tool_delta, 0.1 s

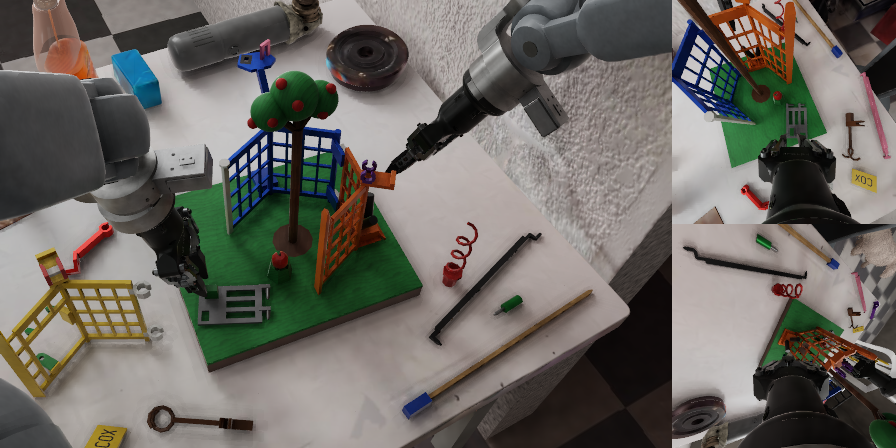R 128 730 604, -54 84 -7, -55 -42 -72, 0. L -112 779 451, 27 96 3, 8 1 -100, 25. Camera 845, 6 81 58, 100 -8 0

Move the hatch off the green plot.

R500500500500500500500 L501500506500500500501
